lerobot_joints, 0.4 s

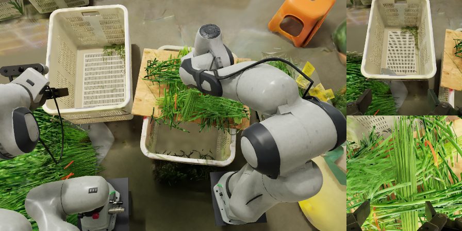R joints 52 -1 -37 -137 0 137 -138, 467 -182 519, -2 1 -100, 45 89 0, 88. L joints 6 -63 7 -162 1 126 8, 352 370 743, 49 -1 -87, 2 -100 3, 88. Camera -27 -32 1526, 32 -2 -95, -7 -100 0
{"right_j1.pos": 52.0, "right_j2.pos": -0.7, "right_j3.pos": -36.9, "right_j4.pos": -137.4, "right_j5.pos": -0.5, "right_j6.pos": 136.6, "right_j7.pos": -138.3, "right_grip.pos": 100, "left_j1.pos": 5.7, "left_j2.pos": -63.3, "left_j3.pos": 6.6, "left_j4.pos": -161.7, "left_j5.pos": 0.8, "left_j6.pos": 126.2, "left_j7.pos": 8.2, "left_grip.pos": 100}

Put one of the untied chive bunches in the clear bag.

{"right_j1.pos": 52.3, "right_j2.pos": 4.6, "right_j3.pos": -35.9, "right_j4.pos": -136.2, "right_j5.pos": 3.2, "right_j6.pos": 140.5, "right_j7.pos": -145.6, "right_grip.pos": 100, "left_j1.pos": 5.7, "left_j2.pos": -63.3, "left_j3.pos": 6.6, "left_j4.pos": -161.7, "left_j5.pos": 0.8, "left_j6.pos": 126.2, "left_j7.pos": 8.2, "left_grip.pos": 100}
